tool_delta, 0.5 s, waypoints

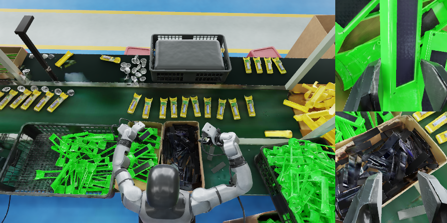R 181 940 405, -60 71 37, 54 1 84, 39. L -158 1116 458, 36 93 5, 70 -24 -68, 39. Camera 1197, 1 86 51, 100 -1 0

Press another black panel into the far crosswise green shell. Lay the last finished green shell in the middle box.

R500500500500500500501 L498500502500499500461
